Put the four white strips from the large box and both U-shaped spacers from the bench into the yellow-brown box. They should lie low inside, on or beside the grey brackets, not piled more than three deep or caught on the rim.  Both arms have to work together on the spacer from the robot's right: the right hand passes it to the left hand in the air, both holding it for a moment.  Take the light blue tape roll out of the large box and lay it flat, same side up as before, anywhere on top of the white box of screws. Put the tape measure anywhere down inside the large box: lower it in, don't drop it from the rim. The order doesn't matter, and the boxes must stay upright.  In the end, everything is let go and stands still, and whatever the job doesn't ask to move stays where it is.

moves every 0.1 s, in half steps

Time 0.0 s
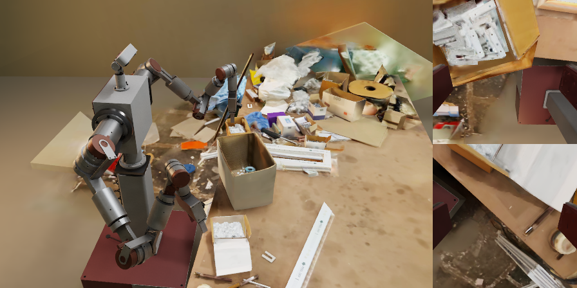C534 R484781525529596499554482418084e434774490 L527778735504600499491500400084e484764764

L508494479496500500500e507494489
L530478422488496499500e528476463
L552454347479492496500e552452428
L555424287473492497500e567426396
L543398250470492499500e569402376
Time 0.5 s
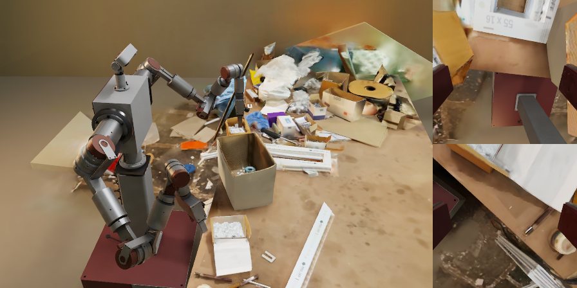C534 R484781525529596499554482418084e434774490 L536767700505599484499484401084e493753748

L521382236472490501500e560382369
L496378247476490503500e544374372
L476386281482492504500e528380386
L467410333488492503500e512402410
L475444400494494503500e504438445
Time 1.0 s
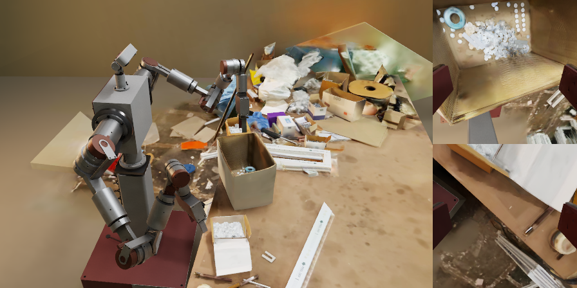C534 R484781525529596499554482418084e434774490 L534743647504595468508468406084e502727721

L490476463e502474480
L499494494
hold
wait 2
L504516498502496502500e498506500
L511562491507480507500e495522494
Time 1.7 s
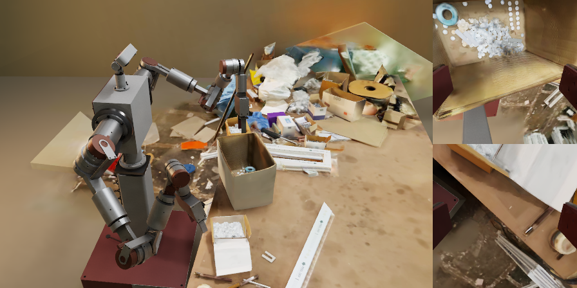C534 R484781525529596499554482418084e434774490 L533742642504595469513469406084e502725718

L519622488515462512500e491542489
L521674490524448515500e484558484
L516706496530442513500e478568480
L507718509531442507500e474572479
L498710520530446501500e472572481
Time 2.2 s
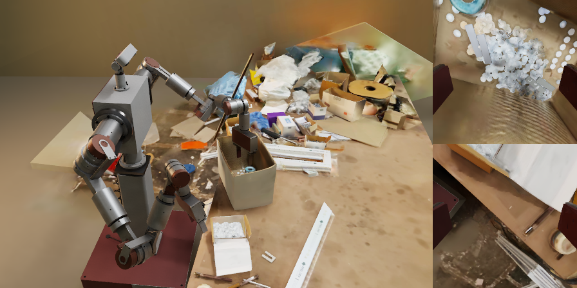C534 R484781525529596499554482418084e434774490 L538791642504600494561493421084e497740714

L493684525528454495500e472562481
L490642523521468494500e476548485
L494584515511482495500e485528492
L497532506504494498500e494512497
L498506502
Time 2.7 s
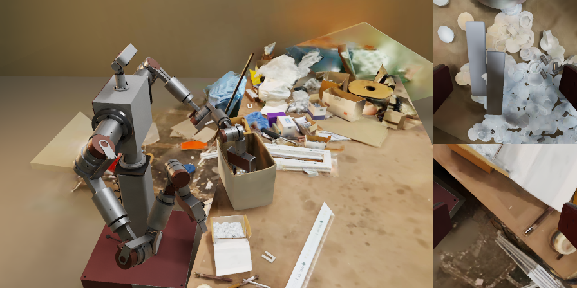C534 R484781525529596499554482418084e434774490 L536816645508599508576499435084e493749711

hold
hold
hold
L502502500500500500494
L502504500500500500494
L500504500e484522486
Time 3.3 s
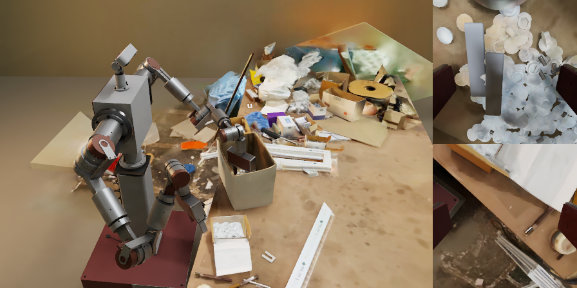C534 R484781525529596499554482418084e434774490 L537816645508599508576499435079e492750711

L500504500e480526484
L496508498
L498506498
L500506498
L500504500e489512489
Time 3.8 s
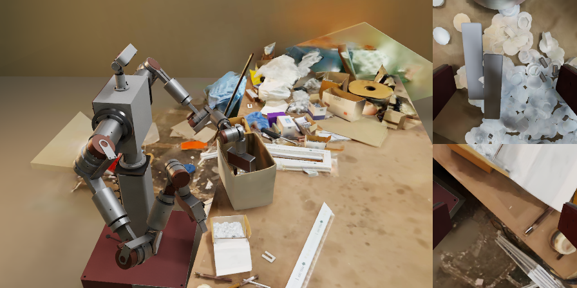C534 R484781525529596499554482418084e434774490 L537817645508599508576499435079e490753709

L500504500e487514487
L498506498
L500506500
L500506500
L500506500
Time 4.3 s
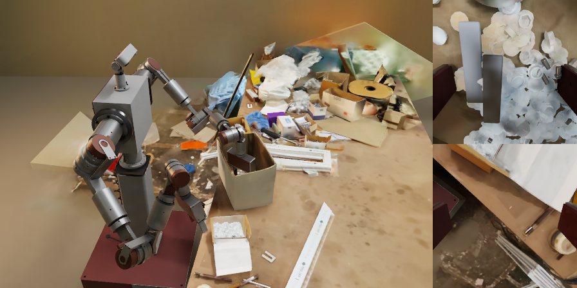C534 R484781525529596499554482418084e434774490 L536818645508599508576499435079e488755708

L500506500
L500506500
L500500500
hold
hold
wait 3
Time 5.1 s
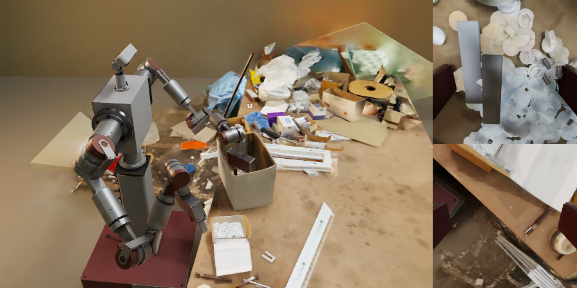C534 R484781525529596499554482418084e434774490 L536819645508599508575499434079e488755708

L500500500500500500460
L500500500500500500460
L500500500500500500460
L500500500500500500460
L500500500500500500468
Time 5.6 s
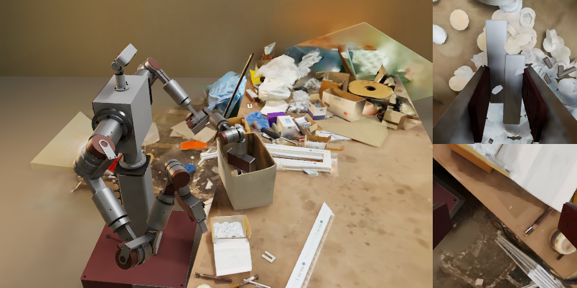C534 R484781525529596499554482418084e434774490 L536819645508599508575499434022e488755708

L500500500500500500479
L500500500500500500479
L500500500500500500478
L498458498
L496414496
L498396496
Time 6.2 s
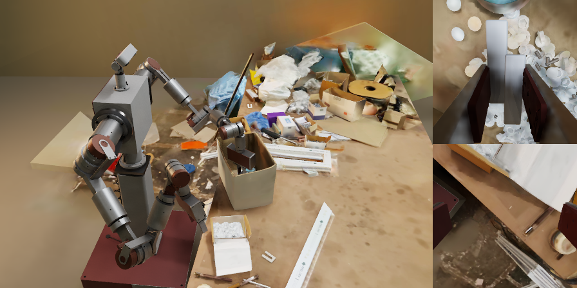C534 R484781525529596499554482418084e434774490 L535809645508599508576499435023e490752708

L498398496
L497398494
L497396494
L497396494
L497396494
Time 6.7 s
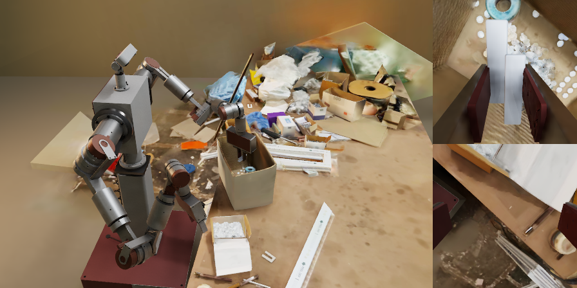C534 R484781525529596499554482418084e434774490 L535785644508599508576500435023e494740705

L497396494
L497396494e517422490
L495396494e515418492
L496394496
L498438496
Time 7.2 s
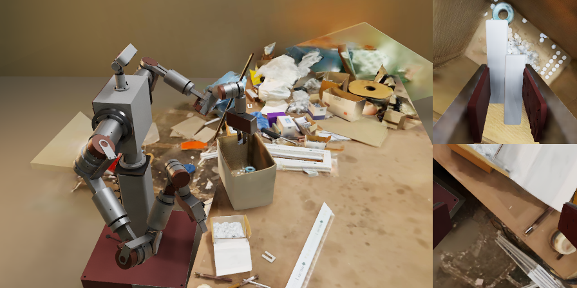C534 R484781525529596499554482418084e434774490 L534756643508599508576499435023e497722701

L500482498
hold
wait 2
L503500506e503502506
L511502523498506502490e508508521
L520506550498514502490e515518545
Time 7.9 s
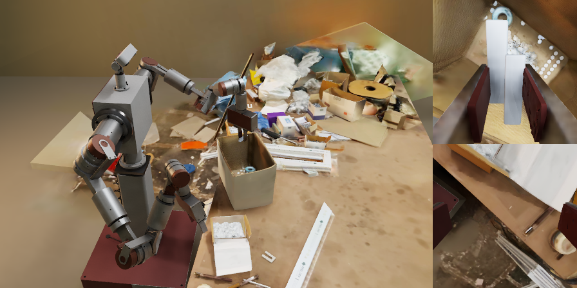C534 R484781525529596499554482418084e434774490 L535755646508599507573499432023e499721705

L527510578498520502490e520528568
L531510601496524502490e522534590
L531510621496528500490e520538608
L527510640498530498490e514540623
L521510657502534498490e505538634
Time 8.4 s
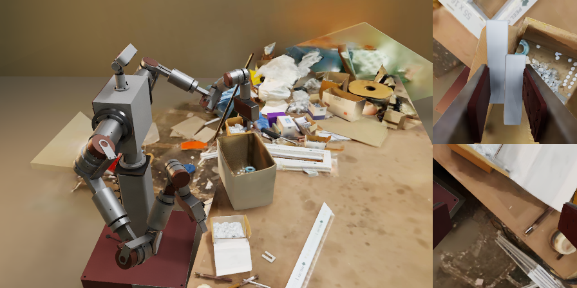C534 R484781525529596499554482418084e434774490 L542757676509600502552497415023e502730730

L512508668504536496490e495536641
L503504673505538493490e484532647
L491498676509538491490e474526648
L479494671511538491490e465518643
L468490663515538492490e458510633
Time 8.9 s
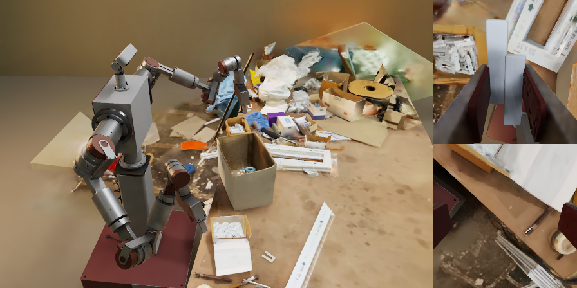C534 R484781525529596499554482418084e434774490 L540756720517598505517502401022e497736767

L462486649517534492490e455502622
L458486633519530492490e454496608
L458486613519528494490e456494591
L463486589516524496490e462492571
L473488563512516499490e469492552
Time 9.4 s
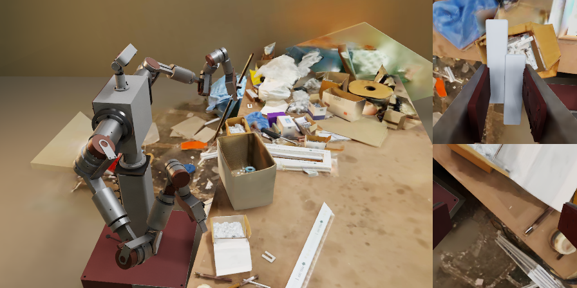C534 R484781525529596499554482418084e434774490 L531752749525596515491517402022e487736790

L482492536508508499490e483494530
L494498515e493498513
hold
hold
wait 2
L506522497496498502490e492514503
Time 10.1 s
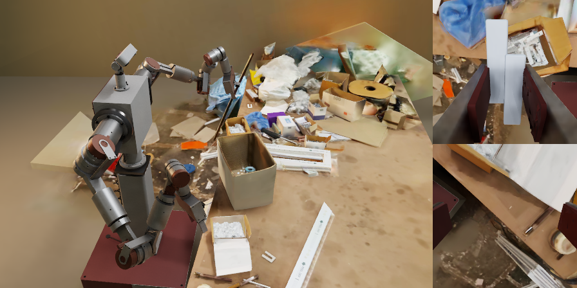C534 R484781525529596499554482418084e434774490 L529753753525595516488519403023e484737794

L517580494487488507490e475550507
L528648495477478513490e451588511
L527696507475470515490e429610516
L515712527479468514490e417606515
L500688538487472511490e421586515
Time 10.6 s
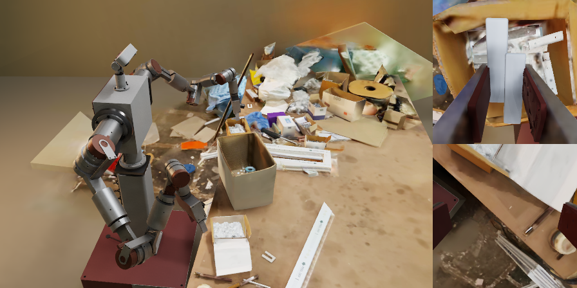C534 R484781525529596499554482418084e434774490 L535795755513599503510501400022e470757797

L491626531495482509490e447552510
L494552515498492504490e478520502
L498510502
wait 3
L502502502
L500504500
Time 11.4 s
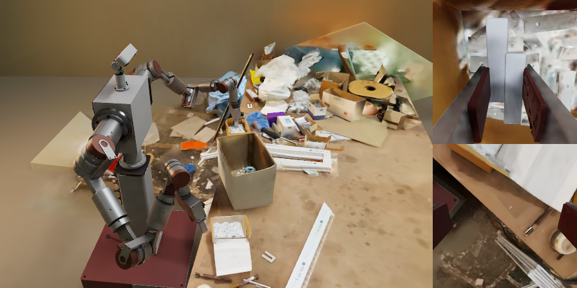C534 R484781525529596499554482418084e434774490 L534806758510599502515500401022e464763798

L500504500
L500504500
L500504500
L500506500
L500506500
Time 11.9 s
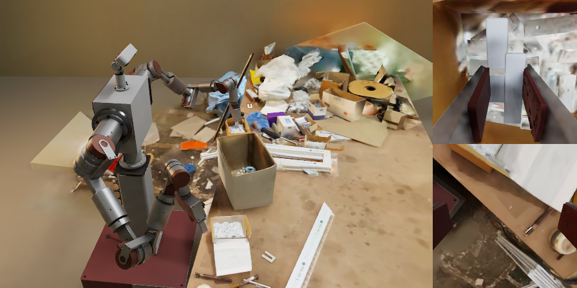C534 R484781525529596499554482418084e434774490 L534807758511599502516500401022e464763798

L500506500
L500506500
L500504500
L500500500
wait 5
L500500500500500500514
L500500500500500500509
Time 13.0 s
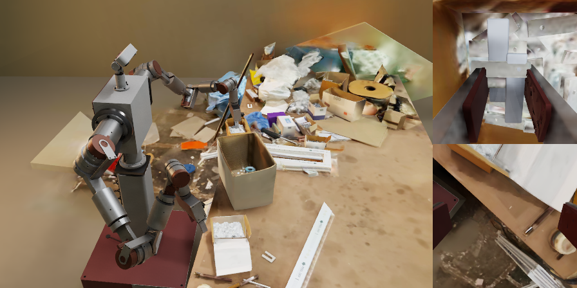C534 R484781525529596499554482418084e434774490 L534807758511599502515500401030e464763798

hold
hold
hold
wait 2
L500452500
L500404500
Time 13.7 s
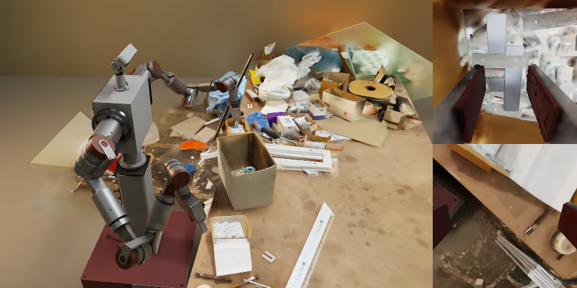C534 R484781525529596499554482418084e434774490 L534802758510599502515500401031e466761797

L504388483500500498540
L504396465500500500540
L504400459500502500534
L504400459500502498513
L504398459
